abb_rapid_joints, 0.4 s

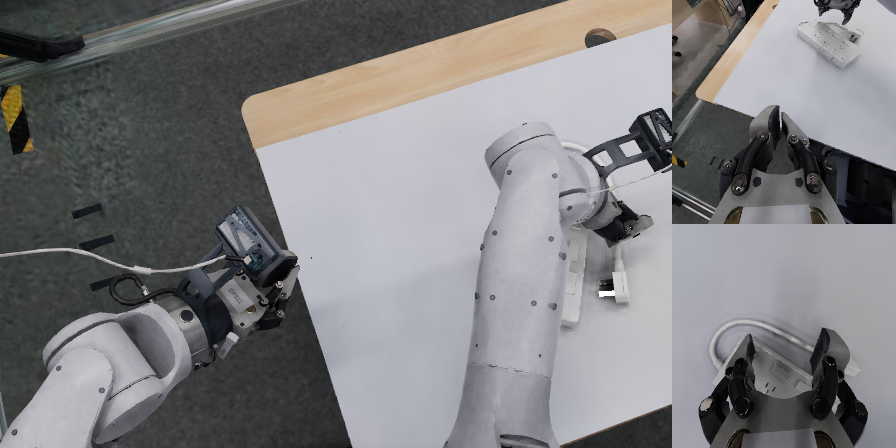R joints -68 -104 121 -89 -135 56 69, 393 -479 45, -1 -67 -74, -100 -3 5, 78. L joints 68 -66 -43 -95 56 -26 -28, 420 -56 125, 31 -84 -45, -94 -34 0, 0. Camera 163 -17 927, 34 -12 -93, -33 -94 0
T_ROB_R: MoveAbsJ [-68.2,-103.7,121.1,-88.8,-134.5,56.3,69.1], vmax, fine, tool0;
T_ROB_R: g_MoveTo 78.3;
T_ROB_L: MoveAbsJ [68.1,-66.2,-42.8,-95.1,56.5,-26.2,-28.1], vmax, fine, tool0;
T_ROB_L: g_MoveTo 0.0;

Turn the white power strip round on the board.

T_ROB_R: MoveAbsJ [-75.3,-105.3,117.3,-100.7,-130.5,39.5,69.9], vmax, fine, tool0;
T_ROB_R: g_MoveTo 114.8;
T_ROB_L: g_MoveTo 0.2;
